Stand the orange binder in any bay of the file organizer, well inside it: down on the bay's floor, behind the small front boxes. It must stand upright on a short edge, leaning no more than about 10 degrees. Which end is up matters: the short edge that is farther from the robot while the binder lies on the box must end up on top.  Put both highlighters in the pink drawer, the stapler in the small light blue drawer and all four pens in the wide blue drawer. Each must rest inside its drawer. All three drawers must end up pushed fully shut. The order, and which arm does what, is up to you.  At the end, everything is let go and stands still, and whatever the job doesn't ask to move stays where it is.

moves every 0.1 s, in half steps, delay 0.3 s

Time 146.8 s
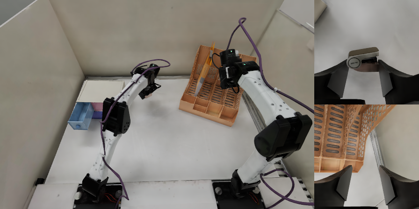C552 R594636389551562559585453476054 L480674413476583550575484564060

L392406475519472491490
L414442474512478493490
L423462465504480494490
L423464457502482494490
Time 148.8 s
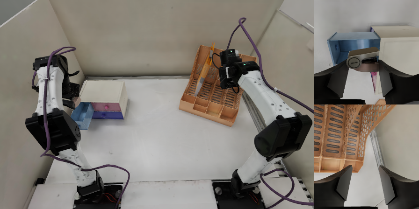C552 R594636389551562559585453476054 L396647368466594509503491600060

L512492493504504496490
L512492493504504496490
L510494493504504496490
L508494493
L504496496
hold
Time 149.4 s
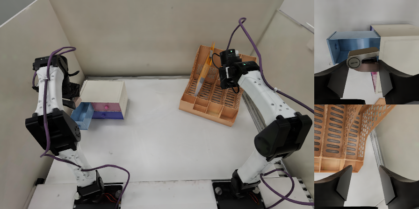C552 R594636389551562559585453476054 L397647368467594510504491600060

L496502504
L494502504
L494502504
L496502502
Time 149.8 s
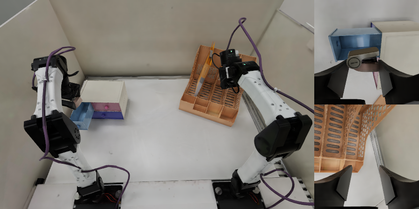C552 R594636389551562559585453476054 L398645366469594511505490599060

L498502502
L498502502
hold
hold
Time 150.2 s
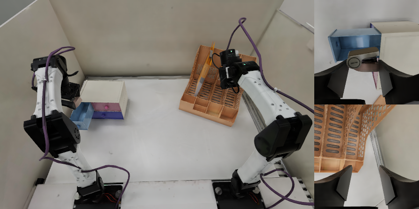C552 R594636389551562559585453476054 L398645367469594512505489599060

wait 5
L489512517507494514490
L480520533514490527490
L486550533514492523490
L496560528515496517490
L503558518515498511490
L501554510513498507490
